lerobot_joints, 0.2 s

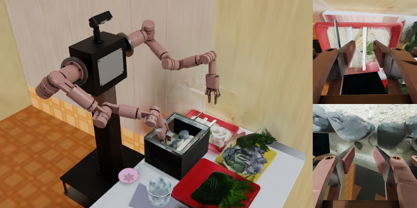R joints -43 109 101 -44 7 78 10, 453 -5 93, 4 36 -93, 13 -93 -35, 38. L joints 11 101 -119 -48 26 113 -92, 551 393 211, 12 -1 -99, 99 -2 12, 34. Camera 1201 -1240 1365, -46 69 -56, 83 56 0
{"right_j1.pos": -43.3, "right_j2.pos": 108.9, "right_j3.pos": 101.0, "right_j4.pos": -43.6, "right_j5.pos": 6.7, "right_j6.pos": 77.6, "right_j7.pos": 9.9, "right_grip.pos": 46, "left_j1.pos": 10.9, "left_j2.pos": 100.9, "left_j3.pos": -119.3, "left_j4.pos": -47.6, "left_j5.pos": 25.7, "left_j6.pos": 112.6, "left_j7.pos": -92.5, "left_grip.pos": 42}

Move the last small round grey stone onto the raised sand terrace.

{"right_j1.pos": -43.1, "right_j2.pos": 108.9, "right_j3.pos": 101.3, "right_j4.pos": -42.8, "right_j5.pos": 6.9, "right_j6.pos": 77.2, "right_j7.pos": 9.7, "right_grip.pos": 48, "left_j1.pos": 10.9, "left_j2.pos": 100.9, "left_j3.pos": -119.3, "left_j4.pos": -47.6, "left_j5.pos": 25.7, "left_j6.pos": 112.6, "left_j7.pos": -92.5, "left_grip.pos": 42}
